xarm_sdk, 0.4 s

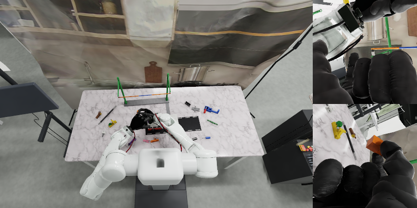R 471 164 206, 13 89 43, -49 -32 81, 11, tips 9 -152 193, -4 -157 183, -12 -132 120, 20 -127 119, 24 -145 107. L 348 71 275, 12 -79 -60, 83 -25 50, 47, tips -26 129 213, -15 180 199, -15 134 118, 3 130 110, 11 131 104. Camera -185 2 1382, 52 1 -85, -2 -100 -2
right.set_servo_cartesian([470.5, 164.0, 205.9, 61.8, 23.4, 159.5])
right.set_gripper_position(96)
right.move_thumb(9.0, -151.6, 192.6)
right.move_index(-3.8, -157.4, 182.6)
right.move_middle(-11.7, -132.1, 120.2)
right.move_ring(20.0, -127.1, 119.4)
right.move_little(24.1, -144.6, 107.2)
left.set_servo_cartesian([348.3, 71.2, 275.4, 139.7, 38.7, 45.2])
left.set_gripper_position(413)
left.move_thumb(-25.9, 129.0, 212.9)
left.move_index(-15.1, 179.7, 198.8)
left.move_middle(-14.8, 134.4, 118.0)
left.move_ring(3.3, 130.2, 109.5)
left.move_little(11.1, 131.3, 104.3)

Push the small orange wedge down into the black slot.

right.set_servo_cartesian([469.5, 180.3, 199.6, 60.5, 20.7, 157.7])
right.set_gripper_position(0)
right.move_thumb(8.9, -151.5, 192.7)
right.move_index(-3.8, -157.6, 182.7)
left.set_servo_cartesian([348.3, 71.2, 275.4, 139.7, 38.7, 45.3])
left.set_gripper_position(429)
left.move_thumb(-25.6, 129.4, 212.8)
left.move_index(-14.7, 179.2, 198.6)
